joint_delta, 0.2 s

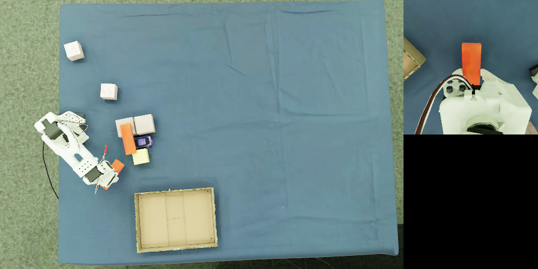R joints 50 -13 30 72 18, 110 -131 49, 0 -1 -100, -81 58 0, 28. Camera 343 -103 1113, 3 8 -100, 100 -2 2

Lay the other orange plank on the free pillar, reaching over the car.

R496485460557504472
